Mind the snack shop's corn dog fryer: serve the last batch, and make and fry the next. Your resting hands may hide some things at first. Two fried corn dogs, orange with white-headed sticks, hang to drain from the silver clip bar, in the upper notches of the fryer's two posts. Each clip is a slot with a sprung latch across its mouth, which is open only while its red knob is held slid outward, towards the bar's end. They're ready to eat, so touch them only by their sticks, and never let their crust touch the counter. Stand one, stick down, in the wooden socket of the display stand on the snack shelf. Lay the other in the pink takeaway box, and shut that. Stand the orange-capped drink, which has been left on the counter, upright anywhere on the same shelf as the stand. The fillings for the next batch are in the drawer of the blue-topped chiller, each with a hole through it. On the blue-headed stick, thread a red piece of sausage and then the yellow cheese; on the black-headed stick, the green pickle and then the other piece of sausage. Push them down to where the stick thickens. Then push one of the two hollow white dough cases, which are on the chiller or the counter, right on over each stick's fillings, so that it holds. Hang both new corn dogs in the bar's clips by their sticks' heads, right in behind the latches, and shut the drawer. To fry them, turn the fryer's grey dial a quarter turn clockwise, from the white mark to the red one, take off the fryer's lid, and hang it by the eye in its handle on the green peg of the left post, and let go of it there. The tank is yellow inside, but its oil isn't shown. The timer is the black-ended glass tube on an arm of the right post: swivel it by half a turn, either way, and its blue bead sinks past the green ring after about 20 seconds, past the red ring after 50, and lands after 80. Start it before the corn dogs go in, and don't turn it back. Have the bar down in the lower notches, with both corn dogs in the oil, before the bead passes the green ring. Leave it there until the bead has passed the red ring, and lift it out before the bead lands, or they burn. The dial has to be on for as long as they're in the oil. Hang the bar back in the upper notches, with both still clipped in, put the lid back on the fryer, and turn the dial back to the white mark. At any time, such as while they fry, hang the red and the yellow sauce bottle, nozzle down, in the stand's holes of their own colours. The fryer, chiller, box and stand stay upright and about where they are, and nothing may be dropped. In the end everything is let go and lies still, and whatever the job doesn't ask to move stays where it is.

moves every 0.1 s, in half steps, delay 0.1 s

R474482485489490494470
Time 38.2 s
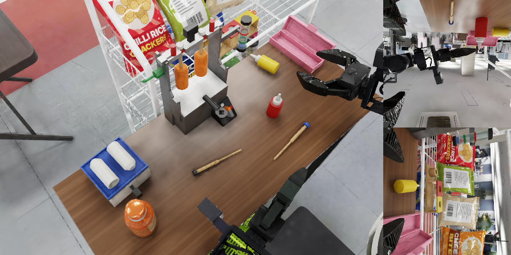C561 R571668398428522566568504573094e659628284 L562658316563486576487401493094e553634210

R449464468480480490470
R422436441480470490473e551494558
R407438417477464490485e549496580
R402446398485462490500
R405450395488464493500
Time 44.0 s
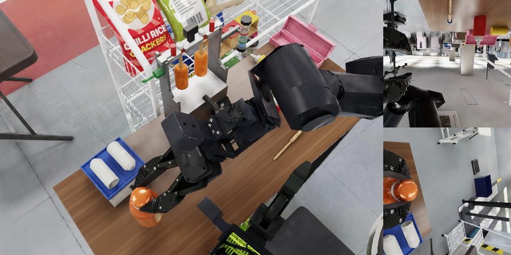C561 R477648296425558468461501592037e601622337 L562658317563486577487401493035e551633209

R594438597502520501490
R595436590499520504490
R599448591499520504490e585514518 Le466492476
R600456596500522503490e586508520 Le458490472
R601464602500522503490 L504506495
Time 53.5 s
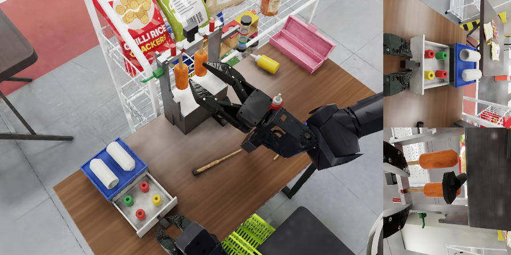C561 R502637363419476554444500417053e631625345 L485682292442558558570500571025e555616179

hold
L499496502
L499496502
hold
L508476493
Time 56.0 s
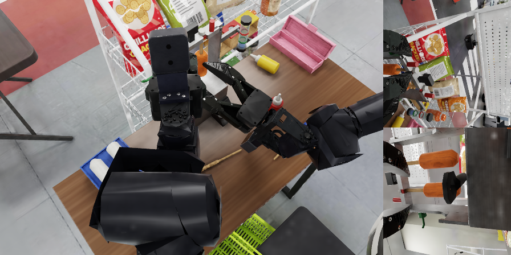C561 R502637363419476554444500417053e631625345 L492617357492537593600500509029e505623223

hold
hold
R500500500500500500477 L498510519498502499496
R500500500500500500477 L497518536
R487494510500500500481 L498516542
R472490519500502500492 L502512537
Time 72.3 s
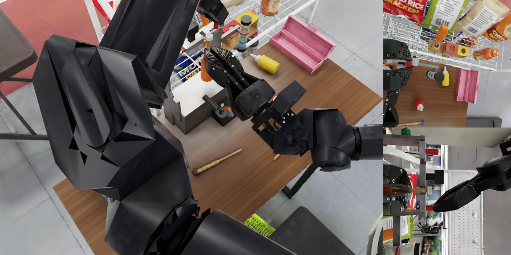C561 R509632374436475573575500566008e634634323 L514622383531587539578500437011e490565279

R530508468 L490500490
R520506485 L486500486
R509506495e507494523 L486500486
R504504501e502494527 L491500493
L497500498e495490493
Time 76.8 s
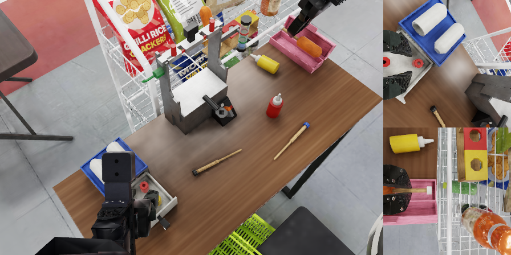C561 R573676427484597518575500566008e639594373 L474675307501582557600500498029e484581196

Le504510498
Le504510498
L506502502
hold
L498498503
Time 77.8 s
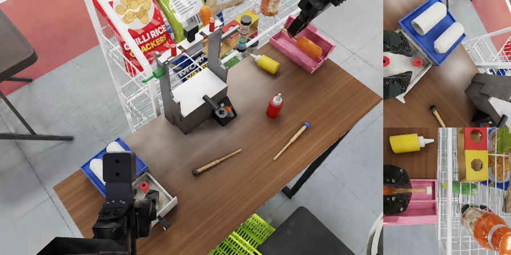C561 R573676427484597518575500567008e639594373 L474675307501582557600500498029e484582196

R499514502 L499514512
R498528503500500497492 L497530523
R499536502 L501534528
R498534499 L499530527
R502528501 L500526523
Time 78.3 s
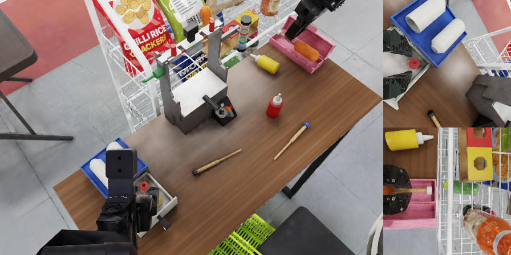C561 R572681428485597517574500567008e637595373 L473680311501582557600500498029e484587200

R503524500 L502524520
R501514498e502492504 L501514511
R501506498e505492504 L501502506
R506500505 L496498502
R502500504 L496498502
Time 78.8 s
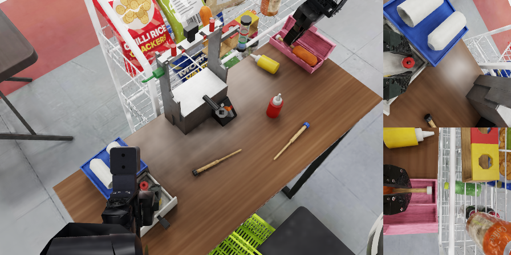C561 R572685427485597517574500567008e637595373 L474685314501582557600500498029e485592203

R502500504 L496498502
R502500504 L496496502
L496498502
L498498503
hold
R500500500500500500514 L499498502500498500471
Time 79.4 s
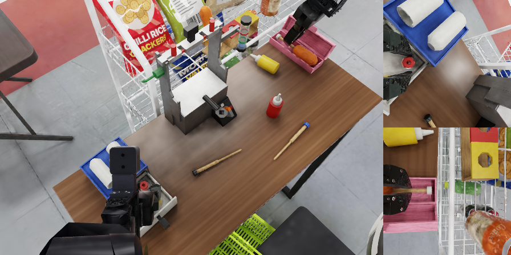C561 R572685427485597517574499567008e637595373 L474684314501582557600500498029e485591203

R500500500500500500507 L499498502500498500471
R500500500500500500506 L503500500500500500479
L504502498500500500480
L504502498500500500480
hold
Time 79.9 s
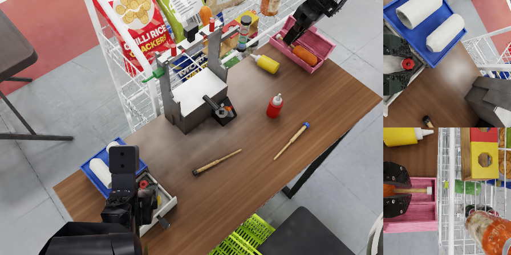C561 R572685427485597517574499567014e637594373 L473684315500582558600501499021e484591203

R504476495
R507452491
R512436497500500503500 L501472498
R517436501502500504500 L500444500
R533440523508500506500 L504414508502498501490
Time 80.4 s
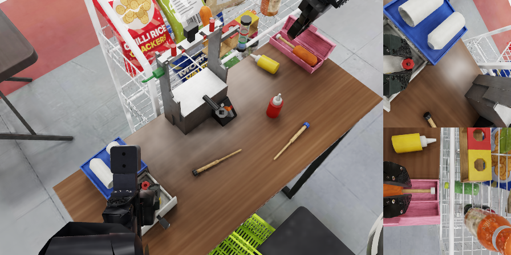C561 R574675427484597518575500566014e642592374 L474681314501582557600500499021e484590202

R543444536513500510500 L514402511502494501490
R546472539511500509500e565468498 L530382516502492501490
R535500530509500507500e551476497 L536370518502492501490
R523512513 L540360521502492501490
R508508499 L538362520502490501490
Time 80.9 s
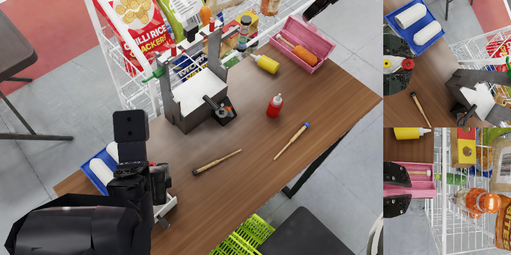C561 R582667435477594526575500566014e654587373 L481655316497583556600500506021e481582202

R501502496 L541360525504492501490e486500537
L541362525504492501490e484500546
L540374524504492501490
L537388521504494501490
L528418517
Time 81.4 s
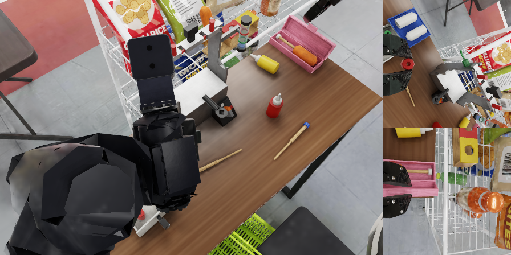C561 R583668434477594526575500566014e655587373 L491623319491583556599500515021e478580210

L519440512502498501490
L508468506
L503488505
hold
hold
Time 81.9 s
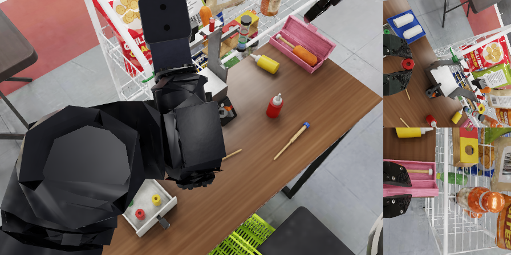C561 R583668434477594526575500566014e655587373 L495613321490582556599500517021e476577215

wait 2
R500500500500500500527
R500500500500500500527
R499500502500500500521
R500500500500500500509
hold
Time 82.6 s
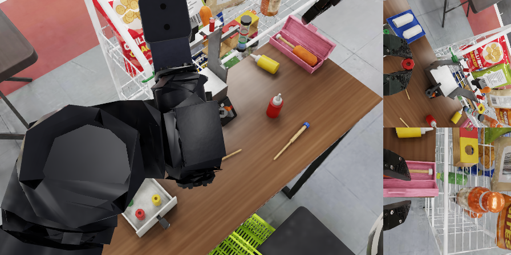C561 R583668434478594526575500566039e655587373 L495613321490582556599500517021e476577215

hold
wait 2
R493520505
R489540511
R485550509
R487548510
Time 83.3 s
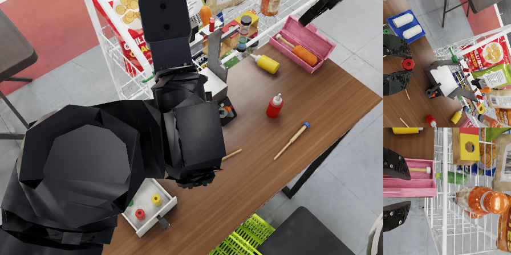C561 R582673436477594526575500566041e653589373 L495613321490582556599500517021e476577215

R479522494
R472498478
R465482473
R465482470
R465490467
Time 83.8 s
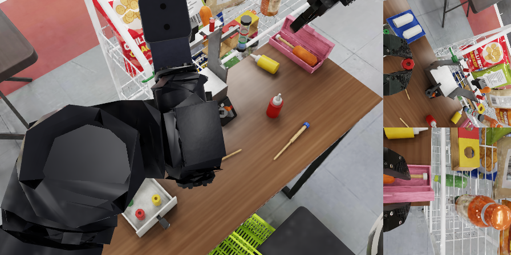C561 R576675433478594526575499566041e649591373 L495613321490582556599500517021e476577215

R465496467
R466508468
R465514470
R470522474
R474526477
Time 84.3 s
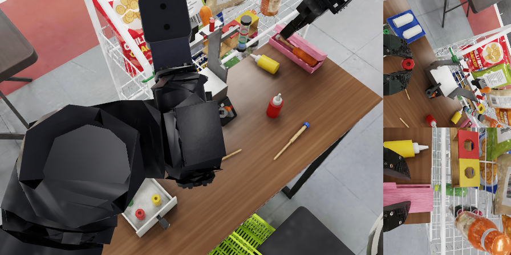C561 R568675426478594526575500566041e647594372 L495613321490582556599500517021e476577215

R487504487
R495482491
R497460498
R498452503
R499468504
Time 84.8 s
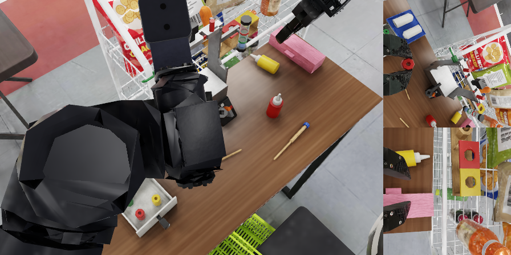C561 R565673423478594525575500566041e646595372 L495613321490582556599500517021e476577215

R499488504
hold
hold
R502502471499480494480
R504506442499462489480
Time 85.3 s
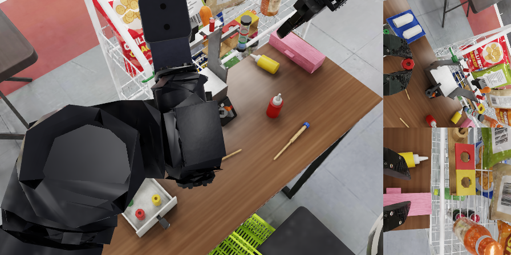C561 R565670422478594525573499568039e646594372 L495613321490582556599500517021e476577215

R504506407500442484484
R506508385499428482494
R505510374499420482500
R505510374498418483500e503464515
R506508373497418488500e506450518
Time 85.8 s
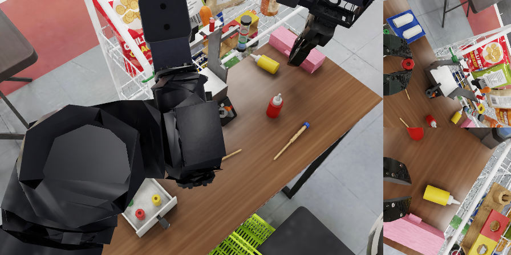C561 R567673396480597511524494597022e646591374 L495613321490582556599500517021e476577215

R511508376499418489500
R512510372496416492500
R510512368495416493500
R515512384495426496500
R512510397496436499500
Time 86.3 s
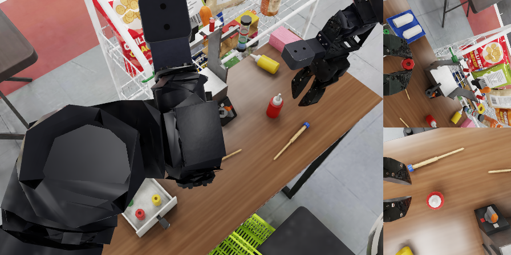C561 R568675365485599495453498588022e647580378 L495613321490582556599500517021e476577215

R512506430496454499500
R509506446496468499500
R503504477500484500500
R501502488500494500500
hold
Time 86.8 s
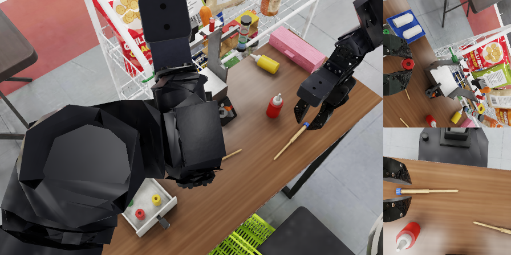C561 R570677352488599488429500570022e645577379 L495613321490582556599500517021e476577215

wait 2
R497516498
R494534495
R495544493
R496542492
R498536493
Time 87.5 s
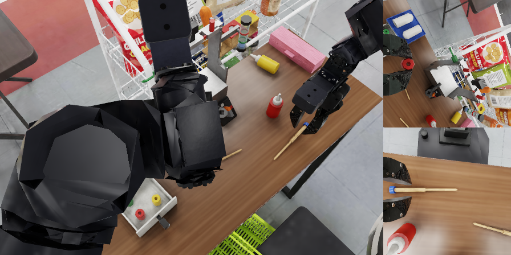C561 R568683351488599488428499570022e643579378 L495613321490582556599500517021e476577215

R499534494
R500520497
R501508498
hold
hold
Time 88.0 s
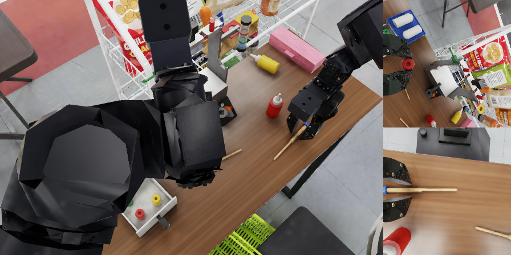C561 R568688350488599488428500570022e641582378 L495613321490582556599500517021e476577215

R501502498500500500477
R501500498500500500477
R500500500500500500484
R500500500500500500493
R500500500500500500493
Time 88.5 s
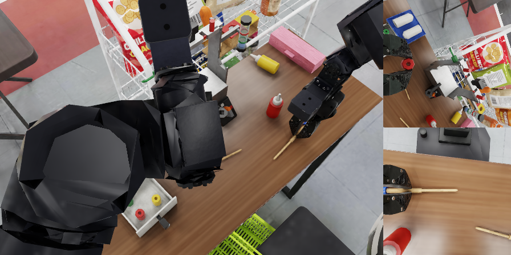C561 R568688350488599488428500570007e642582378 L495613321490582556599500517021e476577215

R500500500500500500493
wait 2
R497472498499500502493
R494444498498500503493
R451432492493512528493
R411436481489522550493
R395440466480526561493
R386438461474526566493
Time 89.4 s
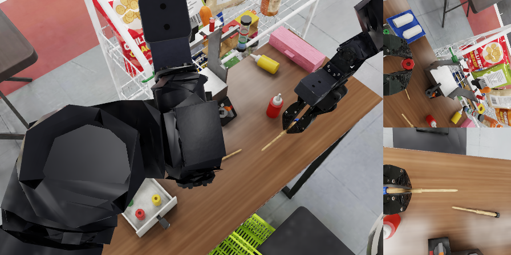C561 R555675347463592484437488577007e650582376 L495613321490582556599500517021e476577215

R386440464471526566493
R388444465469526565493e532558466
R387446462467524565493e510576462
R387448462464522566493
R389452464462516564493
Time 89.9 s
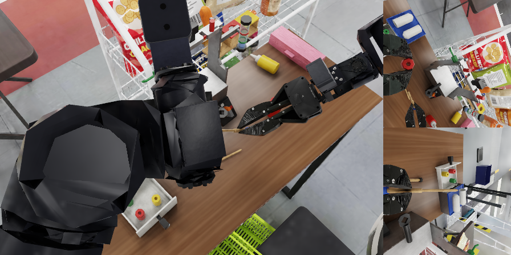C561 R524657336414546478467480592007e657595368 L495613321490582556599500517021e476577215

R388452465461514566493
R398460471464512558493
R410468475469508549493
R433478488479506537493e419578416
R451488495485506526493e434554425
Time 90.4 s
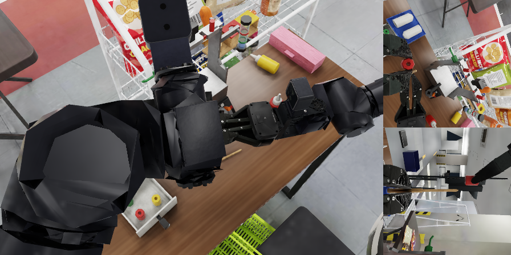C561 R497643327403488481481496598007e639620353 L495613321490582556599500517021e476577215

R475498506491504511493
R492502504
R501502508
R501502506
R499500504
